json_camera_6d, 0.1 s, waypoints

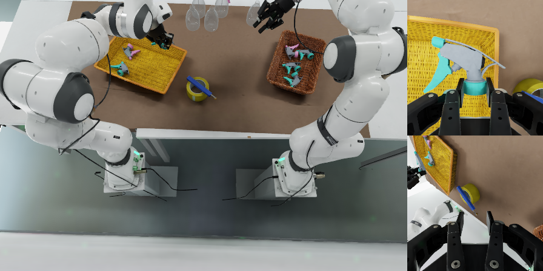R 241 -475 1035, -68 54 49, 70 29 65, 41. L -180 -412 1080, 16 21 96, 94 25 -21, 32. Camera 1054, 0 -33 -94
{"right": {"position": [0.241, -0.475, 1.035], "rotation": [-0.212, -0.790, 0.576, 0.700, 0.288, 0.653], "gripper": 0.041}, "left": {"position": [-0.180, -0.412, 1.080], "rotation": [0.288, -0.944, 0.161, 0.945, 0.253, -0.210], "gripper": 0.032}}

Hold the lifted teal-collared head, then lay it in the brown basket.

{"right": {"position": [0.157, -0.479, 1.025], "rotation": [-0.379, -0.760, 0.528, 0.562, 0.264, 0.784], "gripper": 0.041}, "left": {"position": [-0.125, -0.394, 1.055], "rotation": [-0.151, -0.970, 0.190, 0.953, -0.194, -0.232], "gripper": 0.000}}
